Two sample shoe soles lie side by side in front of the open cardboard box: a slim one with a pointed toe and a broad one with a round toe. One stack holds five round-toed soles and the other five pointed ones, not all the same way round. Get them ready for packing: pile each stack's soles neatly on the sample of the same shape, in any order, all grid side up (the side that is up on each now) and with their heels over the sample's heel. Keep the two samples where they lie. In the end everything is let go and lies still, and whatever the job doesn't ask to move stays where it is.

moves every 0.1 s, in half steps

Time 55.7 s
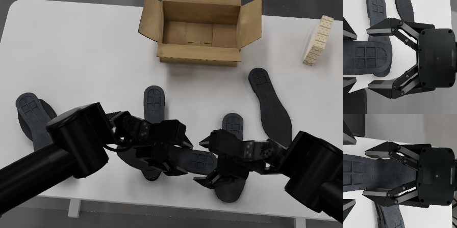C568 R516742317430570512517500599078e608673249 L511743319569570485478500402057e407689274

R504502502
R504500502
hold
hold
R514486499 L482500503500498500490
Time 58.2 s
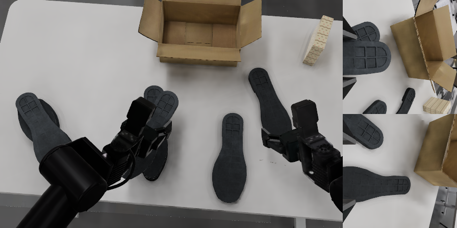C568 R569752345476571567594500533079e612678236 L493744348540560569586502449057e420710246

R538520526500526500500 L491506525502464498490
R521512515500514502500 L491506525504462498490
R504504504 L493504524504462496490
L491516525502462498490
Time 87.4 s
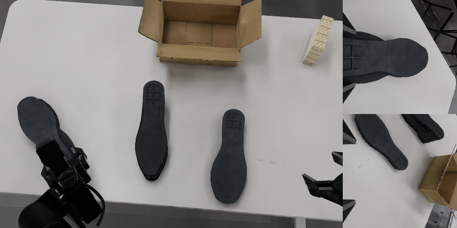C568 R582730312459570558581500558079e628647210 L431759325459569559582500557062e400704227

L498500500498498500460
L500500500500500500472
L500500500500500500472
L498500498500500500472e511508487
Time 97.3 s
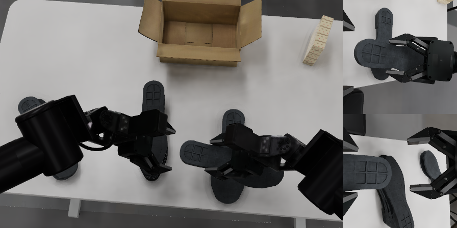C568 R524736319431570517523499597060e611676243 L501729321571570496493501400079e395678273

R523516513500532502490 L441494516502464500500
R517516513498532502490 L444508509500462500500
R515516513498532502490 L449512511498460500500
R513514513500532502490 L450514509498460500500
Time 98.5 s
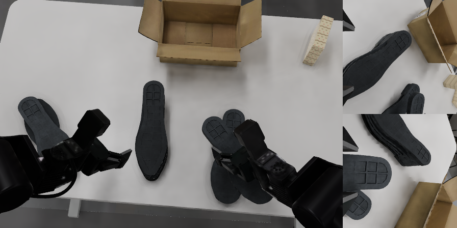C568 R533744331457567560581499559060e607687233 L470735331549570552572501430079e380677251

R511518513500534502490 L451514511500460498500
R511518513500532502490 L450514509498462498500
R511518513500532502490 L450514509498460500500
R513518515500534502490 L449514511500460500500
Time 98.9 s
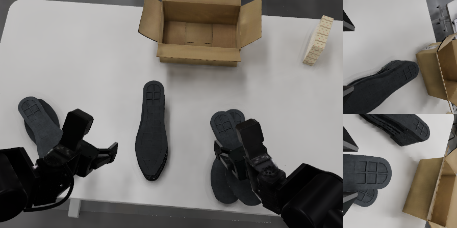C568 R536747335472566570593499538060e601694230 L459737333532570563589501454079e379678246

R509516515502532502490 L453514511500460498500
R509516515502532502490 L451516511498460498500
R511518513500532502490 L453516511498460498500
R511522513500532502490 L451514511500460500500e517534475
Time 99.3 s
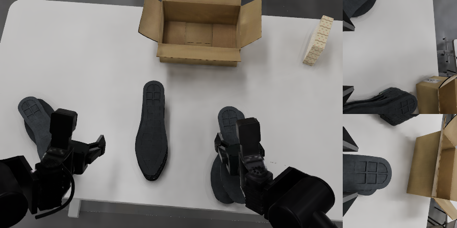C568 R539749338489565575599499515060e594700229 L449740335513571570598501481079e381682242

R511526515502532502490 L451514511500460500500e521538475
R509532512500530502490 L451514511500460498500
R509538510500526502490 L451514513500460498500
R504538506500516500490 L451516511500460498500
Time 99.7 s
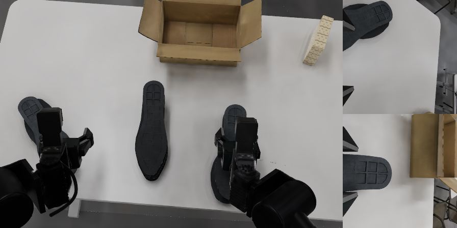C568 R541755341503564577600500496060e586705229 L438743338492570571600501510079e385689238

R502540500500508500490 L451514511500460498500
R500532498 L451514511500460498500
R498526496 L453512511500460498500
R498514498 L471508510500476500500
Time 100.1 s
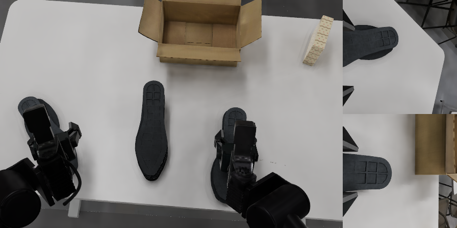C568 R542760342505564577600500493060e584706228 L429746339474571566593501536079e391695237

R498508498 L477506509502480500500
R498504498 L473504510502478500500
R496502498 L474506508500478498500
R496502498 L478502507500482498500
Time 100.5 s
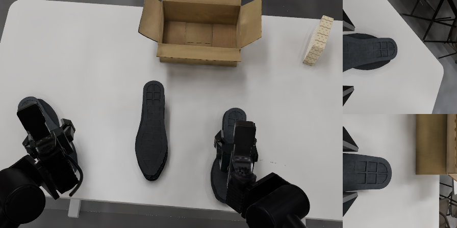C568 R541761342505564577600500493060e584706228 L424747340465571562587501549079e394699237

R498504498 L482502507500486500500e522518497
R498504498 L484502505502488500500e522518495
L484504505502488498500
L484504503500488498500
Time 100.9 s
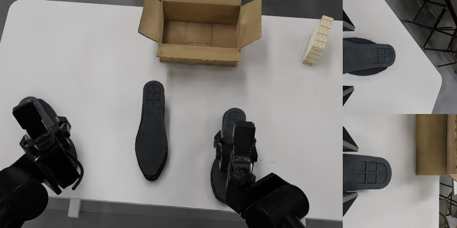C568 R541761342505564577600500493060e583706228 L421748341460571559583500556079e398701237

L484504503500488500500
L488500505500492500500
R500502498498500500520 L494500502
R500502498498500500520 Le508506498
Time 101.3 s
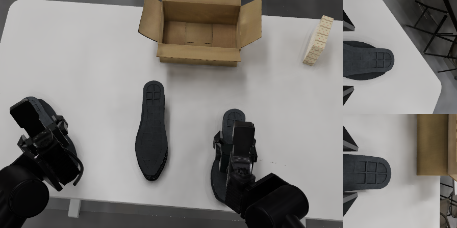C568 R541761341505564577600500493061e583706228 L419748341458571557581500559079e399702237

R500500500500500500518 Le508506498
R502498502500500500506
hold
hold
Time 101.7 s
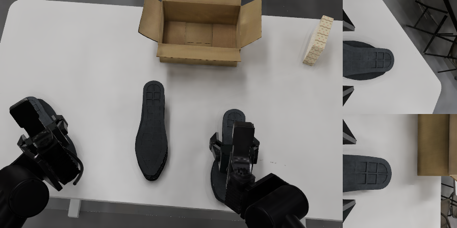C568 R541761341505564576600500493079e584706228 L419748341458571557580500559079e400703237

hold
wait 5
R504470498500498500500 L495508512496498496500
R508440494500496500500 L487514523492498492500
R508446500 L487508523494498494500
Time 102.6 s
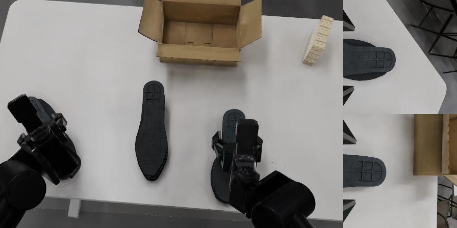C568 R542755341504565576600500495079e587704228 L418750344460574554580500560079e400703239

R521458489502490500500 L482512529492498494500
R537460474498482500500 L478524537485500489500
R554460469498478498500 L474530540487498489500
R552466467498476498500 L476534533490498493500
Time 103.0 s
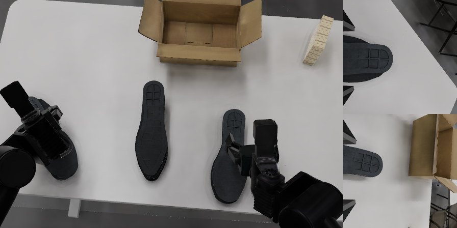C568 R549747336493565575600501509079e599698224 L414756350465581547580500560079e401702246

R556472463498478498500 L489536517494498496500
R556472463498478498500 L496532508
R556476463496476498500 L502526502
R556476463496476498500 L500520500
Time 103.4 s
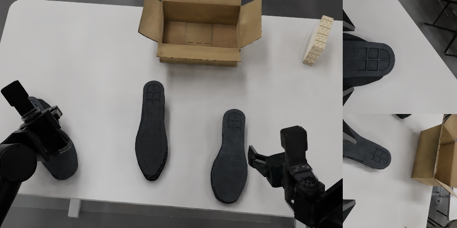C568 R559741328480567571597501526079e612685218 L413762351465582545580500561079e403702248

R556474463498478496500 L502510502
R556474463498478498500 L502506502
R556476463498476498500 L502500502500500500460
R558476463498476496500 L500500500500500500460
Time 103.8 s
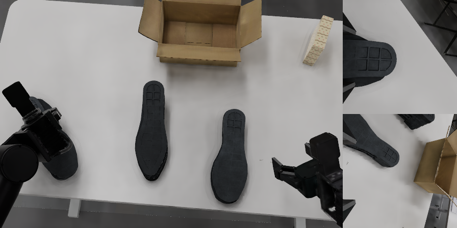C568 R570736321468568566591501542079e622670212 L413763351465582545579500561066e403702248

R556476461498476496500 L500498502500500500460
R556476463498476496500 L502498502500500500464e508506498
R552482467496480496500e517432481 L502498502500500500464e508506498
R548484471496484496500 L498498500500500500464
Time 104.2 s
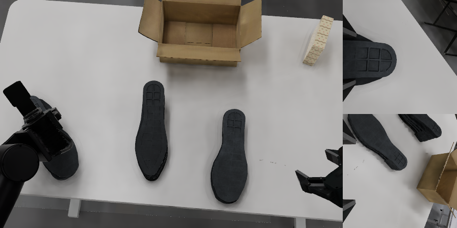C568 R579730314459570559582501557079e627655208 L414763352466582545580500561063e404703248

R527494482498492498500 L496476498
R514502493 L500454500
R500504496 L500440504
L498444504
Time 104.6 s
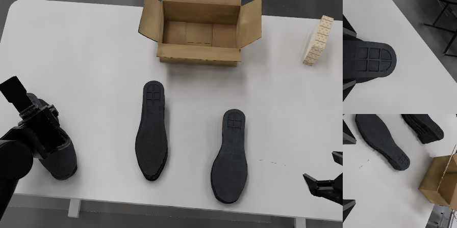C568 R582730312458570557581501558079e627651207 L414755351465583544580501560063e402702248

L498450504
L498460504
L498476504
L498480504
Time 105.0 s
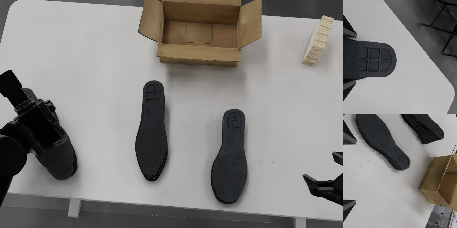C568 R582730312458570557581501558079e627651207 L414749351466583545580500560063e401701249

L500478502
L498476504
L498480504
L498480502
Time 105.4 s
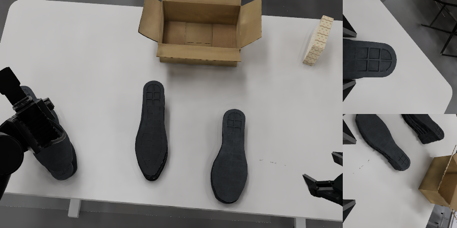C568 R582730312458570557581501558079e627651207 L414745351466583545580501560063e400700249

L498480502
L498480504
L498488504
L498494502
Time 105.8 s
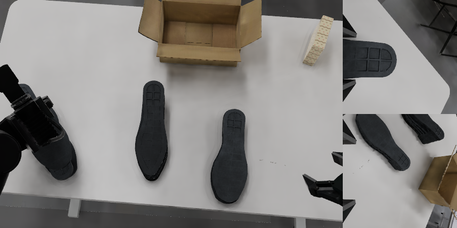C568 R582730312458570557581501558079e627651207 L414743351466583545580501560063e400700250

L498496502
L498496502
hold
hold
hold
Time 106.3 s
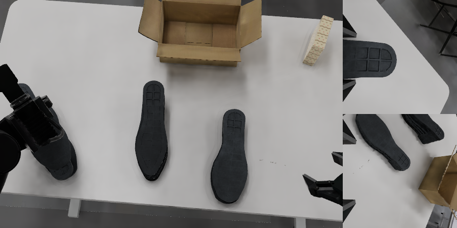C568 R582730312458570557581501558079e627651207 L413743351465582545580501560063e400700250

hold
hold
L522500499502502500490
L542500496502506500490
L564502494502510500490
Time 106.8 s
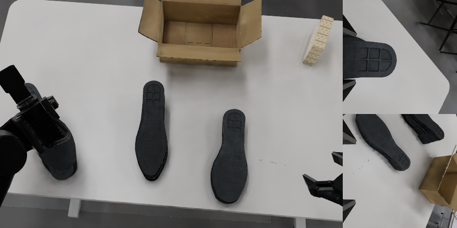C568 R582730312458570557581501558079e627651207 L419742351466582547581500558063e402701250

L568502494502512500490
L574502494502512500490
L570500494502512500490
L574500494502512500490
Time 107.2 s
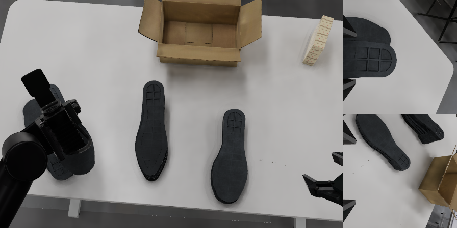C568 R582730312458570557581501558079e627651207 L432742350470581551586499552063e406703250

L572500494502512500490
L574502494500512500490
L572502494500512500490
L572500496502512500490
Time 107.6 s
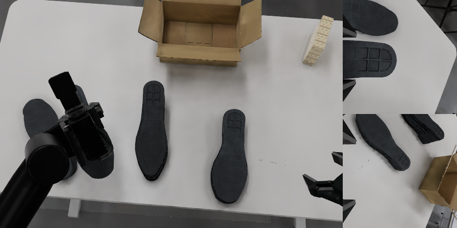C568 R582730312458570557581501558079e627651207 L446742349474580554589499545063e412706252

L572500494502512500490
L574502494502512500490
L574502494502512500490
L572502494502512500490
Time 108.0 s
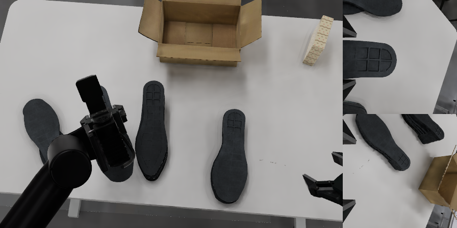C568 R582730312458570557581501558079e627651207 L460742348478579557593498538063e418708254

L572502492502512500490e546514501
L572502492502512500490e548514501
L572504492500510498490
L570504494500510500490
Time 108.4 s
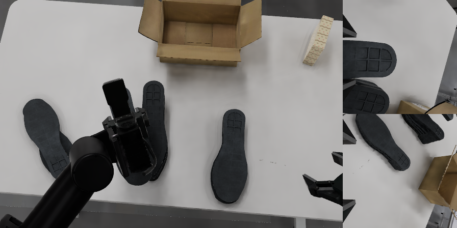C568 R582730312458570557581501558079e627651207 L474742347482578560595498531063e426710254

L574502494502512500490
L572502492502512500490
L572502492502512500490
L572500494502512500490
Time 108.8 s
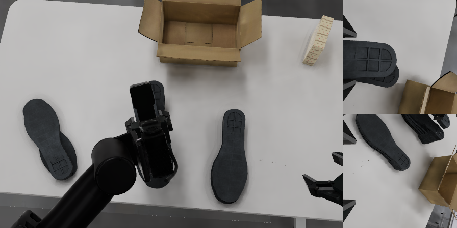C568 R582730312458570557581501558079e627651207 L488742346487577562597497523063e433710256

L572502494502512500490
L572502494502512500490
L572502492500512500490
L574500492500512500490
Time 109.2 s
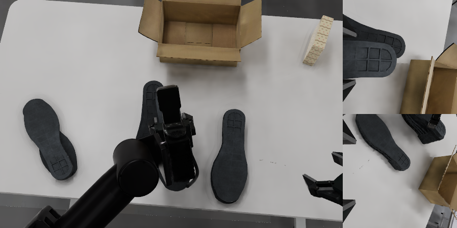C568 R582730312458570557581501558079e627651207 L502742345492577564599497516063e440709259

L572500494502512500490e525488525
L572502494502512500490e524486527
L570502494502512502490
L572502494502512500490
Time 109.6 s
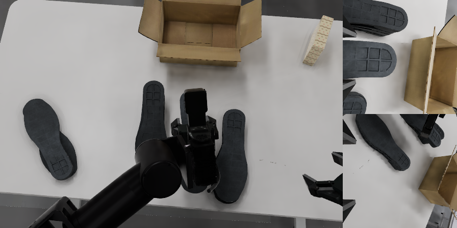C568 R582730312458570557581501558079e627651207 L516742344497576565600497507063e447707263

L572502494502512500490
L570508494502512500490
L570512492502512500490e529482524
L566522492502510500490e525480525
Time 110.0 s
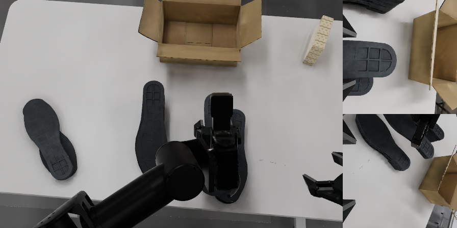C568 R582730312458570557581501558079e627651207 L530744343503575566600496500063e454705266

L564526494504510500490
L538518496502506500490
L526524496500504502490
L526530498500504500490e508478530
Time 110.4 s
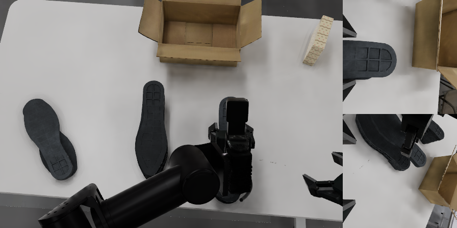C568 R582730312458570557581501558079e627651207 L538749342507575566600495496063e458702270

L526534498502506502490
L512518501
L504518500
L504520498
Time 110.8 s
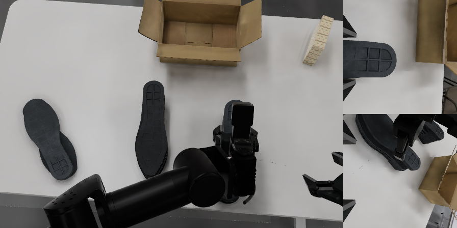C568 R582730312458570557581501558079e627651207 L541753342507574567600496494063e459699273

L502524498
L502520500
L502512500
L500512500
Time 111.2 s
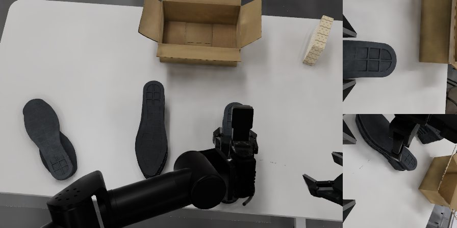C568 R582730312458570557581501558079e627651207 L541756342507574567600496494063e459698274

L500514500
L500516500
L500510500
L500504500
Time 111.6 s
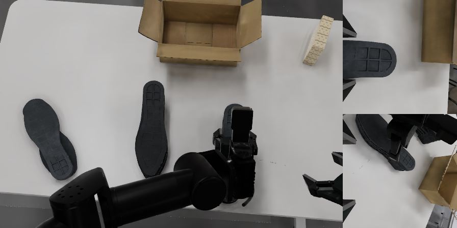C568 R582730312458570557581501558079e627651207 L541758342507574567600496493063e460697275

hold
hold
L500502500500500500517
L500502500500500500517
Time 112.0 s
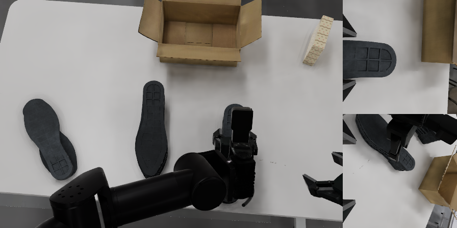C568 R582730312458570557581501558079e627651207 L541759342507574567600496493069e460696275

L500502500500500500516
L500502500500500500505
hold
hold
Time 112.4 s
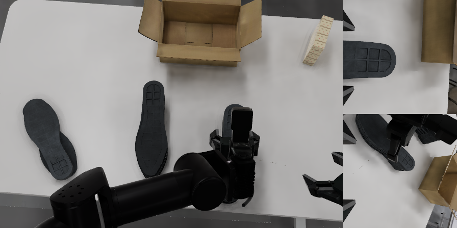C568 R582730312458570557581501558079e627651207 L541759342507574567600496493079e459696276

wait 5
L494470498
L488438497
L466442496502496500500
L446464493502492500500
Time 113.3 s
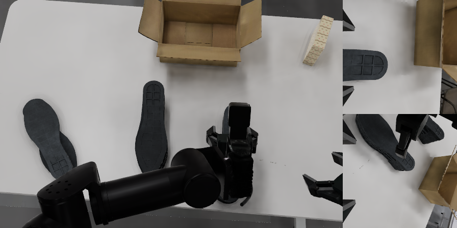C568 R582730312458570557581501558079e627651207 L537750341505573568600497495079e453696277

L431490486500490500500
L431498484500490500500
L431502484500490500500
L431502486500490500500
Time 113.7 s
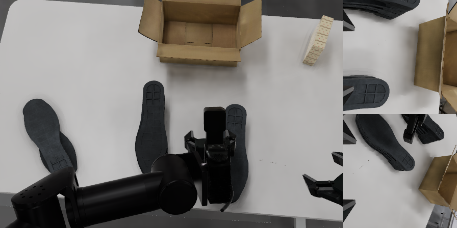C568 R582730312458570557581501558079e627651207 L523749338500573568600497503079e441699276

L429502486500490500500
L429504484500490500500
L429504484502490500500
L431502484502490500500
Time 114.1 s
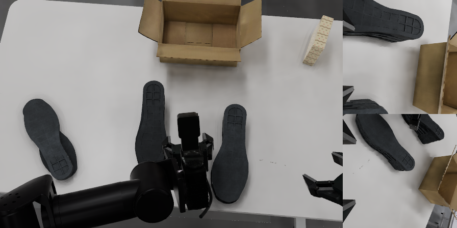C568 R582730312458570557581501558079e627651207 L509749335496573569599497510079e430700272

L429502484500490502500
L429502484500490502500
L429502486500490500500
L429502484500490500500
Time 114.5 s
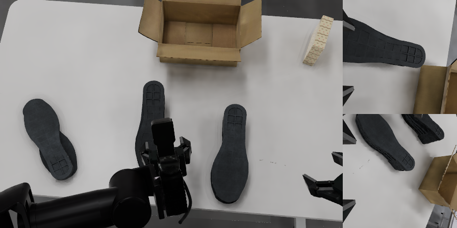C568 R582730312458570557581501558079e627651207 L495750333490572568599498516079e420700268

L429502484500490502500e450504463
L429502484500490502500e452504461
L429504484500490500500
L427502484500490500500
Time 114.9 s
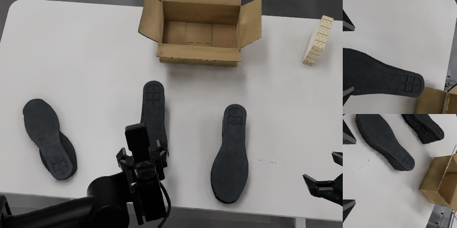C568 R582730312458570557581501558079e627651207 L483750330486572568597498522079e411700263

L429502484500490502500
L429502484500490502500
L429502484502490500500e456490461
L429502484502490500500e455490459
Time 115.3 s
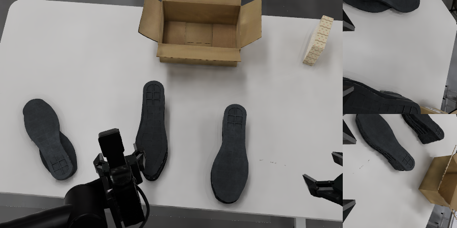C568 R582730312458570557581501558079e627651207 L467750327480571567595498530079e401697256

L429504482500490502500
L427502484500490502500
L429500486500490502500
L429502484500490502500
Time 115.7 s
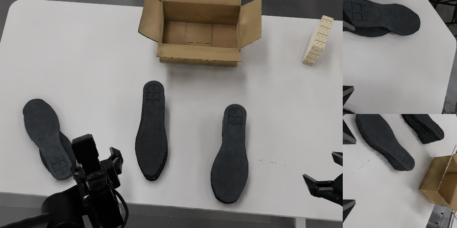C568 R582730312458570557581501558079e627651207 L454751324476571566593499536079e393693251

L429502484500490500500e462476466
L431502484500492502500e464476466
L455500489500494502500
L463500490500494500500
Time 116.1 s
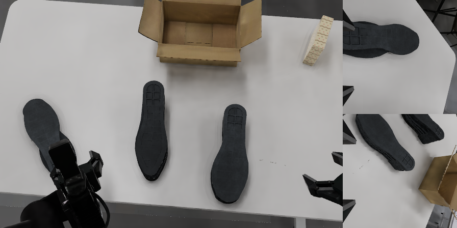C568 R582730312458570557581501558079e627651207 L442751322471571565591500541079e387689246

L463500492
L459500492500494502500
L470500494
L476500493
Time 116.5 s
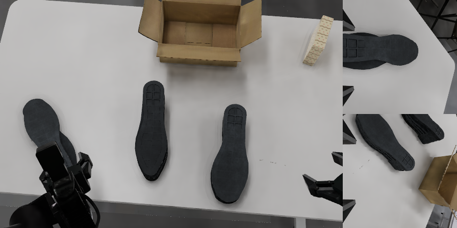C568 R582730312458570557581501558079e627651207 L436751320469571564590500544079e384685245

L480500495500498500500
L482500495e495498486
L484498497500498500500e495498486
L484500495
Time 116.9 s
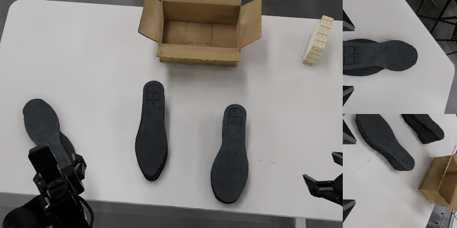C568 R582730312458570557581501558079e627651207 L432751320468571563589499545079e382684242

L484500497500498502500
L486500497
L492498498
L496498500
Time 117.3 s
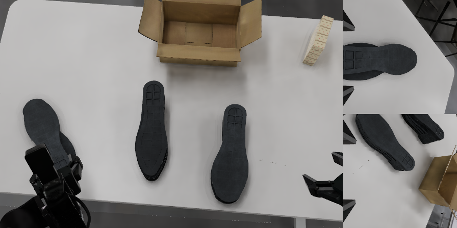C568 R582730312458570557581501558079e627651207 L430751319467570563589500546079e381683242

hold
hold
L495512510
L493528520502498500500
L491544525
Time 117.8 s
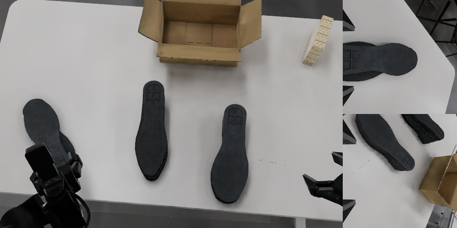C568 R582730312458570557581501558079e627651207 L429755322467570563589499546079e382685242

L493552524
L495548512
L498540504
L502530500
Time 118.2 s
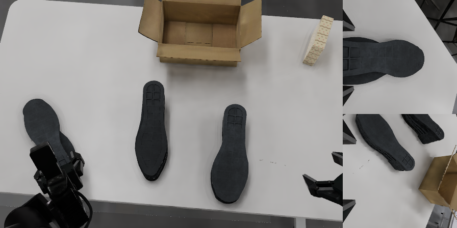C568 R582730312458570557581501558079e627651207 L428763324467570563588499547079e386689242

L500522500
L500512500
L500506500e507510490
L502502500500500500460e505508490
